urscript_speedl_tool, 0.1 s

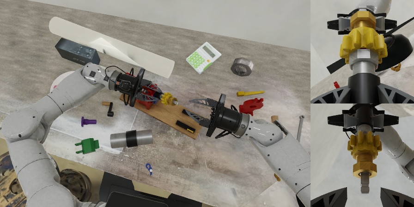R 123 672 269, -94 -2 35, -32 48 -82, 31. L 15 730 340, 94 -2 -35, -30 48 -83, 26. Camera 965, 0 92 39, 100 0 0

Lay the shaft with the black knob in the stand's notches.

speedl(in_tool([-0.013, -0.008, 0.112, 0.00, 0.00, 0.00]), a=5) # right
rq_move(201) # right
speedl(in_tool([0.000, 0.000, 0.000, 0.00, 0.00, 0.00]), a=5) # left
rq_move(255) # left
